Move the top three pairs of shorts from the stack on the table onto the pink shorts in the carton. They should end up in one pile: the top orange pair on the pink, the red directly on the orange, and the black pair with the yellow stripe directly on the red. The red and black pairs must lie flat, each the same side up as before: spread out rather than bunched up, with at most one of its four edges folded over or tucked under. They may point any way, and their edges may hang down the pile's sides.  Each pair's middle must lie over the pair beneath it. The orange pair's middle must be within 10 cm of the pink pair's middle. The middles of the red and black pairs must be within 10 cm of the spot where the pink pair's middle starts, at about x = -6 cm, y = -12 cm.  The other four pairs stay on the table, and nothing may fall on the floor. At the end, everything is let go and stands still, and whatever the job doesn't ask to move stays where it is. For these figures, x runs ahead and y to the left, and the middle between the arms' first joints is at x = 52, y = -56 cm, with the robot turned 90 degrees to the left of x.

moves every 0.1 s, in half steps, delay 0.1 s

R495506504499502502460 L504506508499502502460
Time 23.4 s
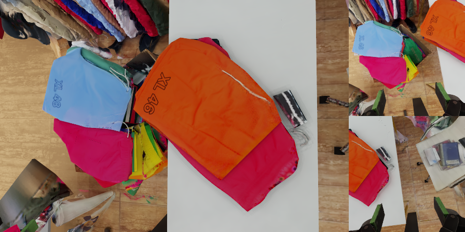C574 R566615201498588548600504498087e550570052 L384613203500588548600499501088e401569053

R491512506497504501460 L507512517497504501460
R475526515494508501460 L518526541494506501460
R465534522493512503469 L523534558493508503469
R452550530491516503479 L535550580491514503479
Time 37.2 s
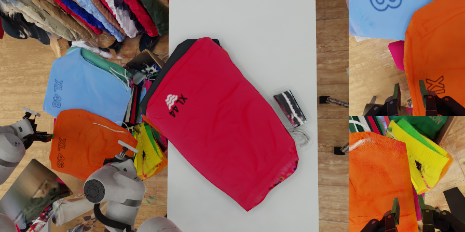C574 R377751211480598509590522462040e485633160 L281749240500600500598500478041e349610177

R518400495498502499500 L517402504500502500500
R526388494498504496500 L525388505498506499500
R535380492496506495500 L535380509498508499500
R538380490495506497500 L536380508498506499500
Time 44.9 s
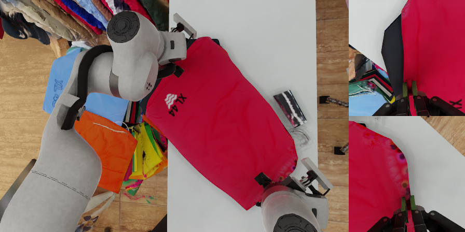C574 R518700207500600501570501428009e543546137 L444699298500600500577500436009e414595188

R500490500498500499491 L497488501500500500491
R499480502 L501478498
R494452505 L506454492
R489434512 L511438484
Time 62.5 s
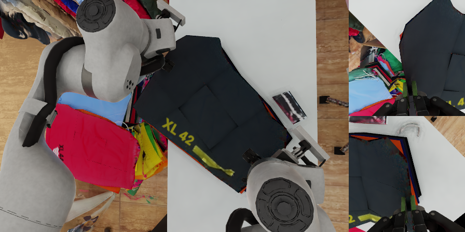C574 R510675225500600500572500431009e544545132 L443673296499600501582502443009e413582182

R490412510 L510418485
R498444503 L505450493
R497462505 L508468496
R495484507 L509490494
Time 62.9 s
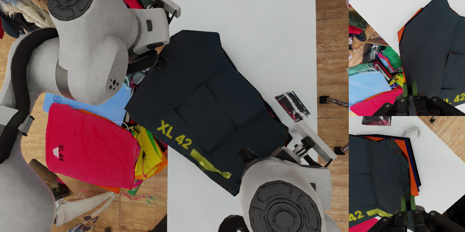C574 R509660226500600499572500430009e546543126 L444658294499600501583502444009e413576178

R495492507 L509498494
R497496505 L509502494
R497496505 L509500494
R497496505 L508500496
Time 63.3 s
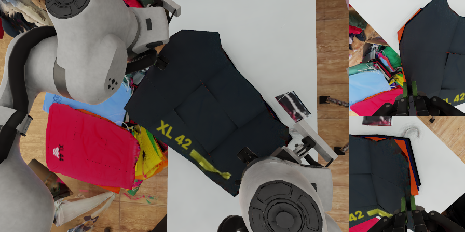C574 R509659226500600499572500430009e546543125 L444658294499600501583501444009e413576178

R497496505 L505500496
hold
hold
hold
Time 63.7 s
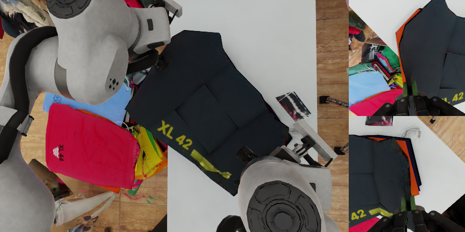C574 R508658227500600500572500430009e546543125 L445658293499600500582501443009e413576178

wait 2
R491500499502498501490 L489498495
R482500497 L478500492498498499491
R462502495502496501490 L453500484500496500491
R447502495501494503490 L435502477501494498491
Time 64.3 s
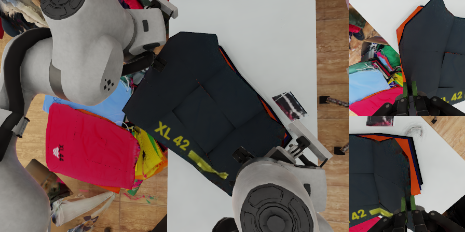C574 R506658227500600501573501431009e545543125 L442657292500600499583500444009e411574177

R422502493502490504490 L409500466503490499491
R411500492501490506490 L394500461501488498491
R400500490501490506490 L384502457500490500491
R402500491501488506490 L386504458500490500491
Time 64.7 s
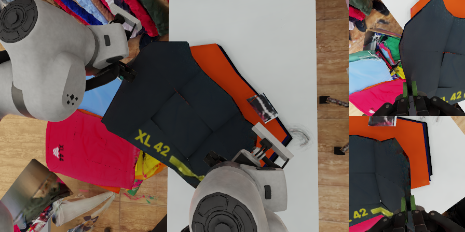C574 R489658225497600502577504437009e542544128 L422657285500600499587500450009e405565169

R401502492502488504490 L386502458503488499491
R402502491502490504490 L386500458503488499491
R402500491501490506490 L386500458503488499491
R404500492501488506490 L387502459500488500491
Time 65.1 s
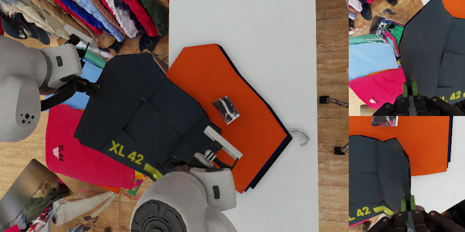C574 R468658223494600504582507444009e537546132 L397657276500600500591500458009e398557161

R404500492502488504490 L386502460500488500491
R399500491502488504490 L385502459500488500491
R401502492502488504490 L386500460503488499491
R402500493501490503490 L387502459503490499491
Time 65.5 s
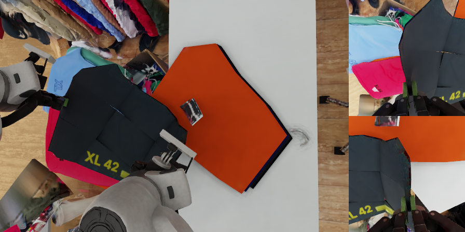C574 R448658221490599505587511452009e530549138 L371657267500600499594500467009e392554156

R404500492501490503490 L386502460503490499491
R404500492502488504490 L386502460500488500491
R405504493504484505490 L386504460500484500491
R402510493503482507490 L386508460500482500491
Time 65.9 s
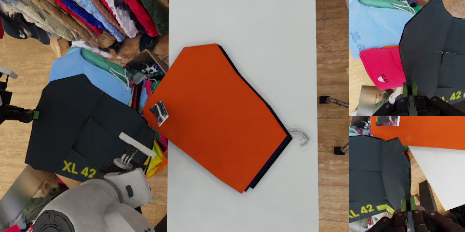C574 R427659219486599506591515460009e522554144 L346657259500600499597500476009e387553153

R399526491501484506490 L388526462501486498491
R402538491499488504490 L391538468503490499491
R406554488501494503490 L399558474502492501491
R409562488502496501490 L402566476
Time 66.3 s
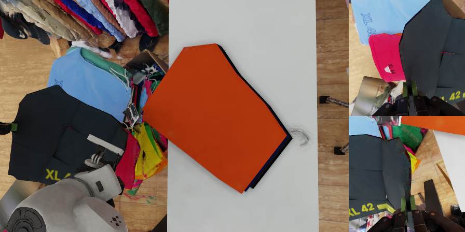C574 R407665217482598505593519470009e512563151 L322663249500600499599500485009e380555154

R416578491 L413580479
R421588494502498501490 L415588478503498499491
R432598497501498503490 L428598482503496499491
R436600497501498503490 L431602484
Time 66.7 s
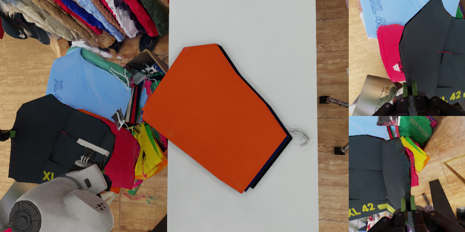C574 R390683214481598506594519472009e499577156 L304681244500600500599500488009e372563161

R437600496502496501490 L435602485500498500491
R435598496 L435600485500496500491
R446592497501498503490 L445592489
R460584502 L459588493
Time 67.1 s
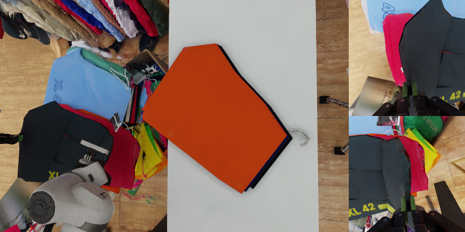C574 R377704212480598505594521474009e488596158 L291702239500600500600500490009e362575168

R482584505 L477586501
R495586504 L488590504
R510582500 L483584507
R521574498 L473576511
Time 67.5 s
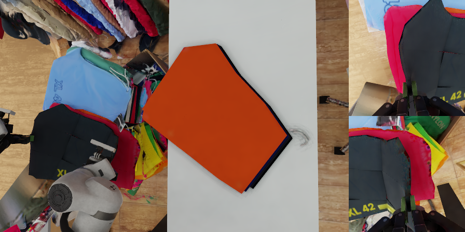C574 R374723211480598505594521474009e484611159 L286721239500600500600500490009e355587173

R529564493 L465568512
R532566493 L468568512
R528566495 L473568511
R524562497 L478564511
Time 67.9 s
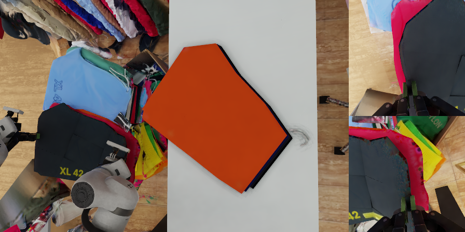C574 R380738209480598505594521474009e484616159 L279736240500600500600500491009e350601176

R517552497 L483554510
R514544497 L484546509
R511534498 L488534506
R507526497 L491526506
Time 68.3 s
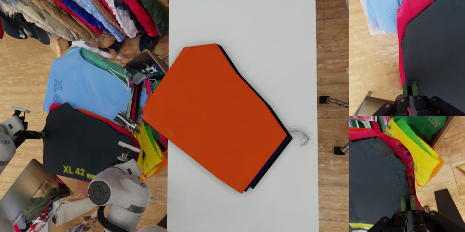C574 R384749208480598505594521474009e484620160 L276747242500600500600500491009e347613176

R503512499 L495514504
R502504501 L495502504
L496498502
hold
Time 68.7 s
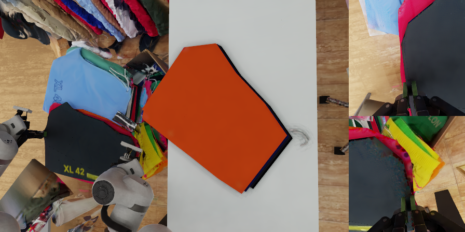C574 R385751208479598506594522474009e484622160 L275750242501600500600499490009e346617176

hold
hold
hold
R503500499500498500534 L497498501501500503535
R503500499500500500534 L497498501501500503535
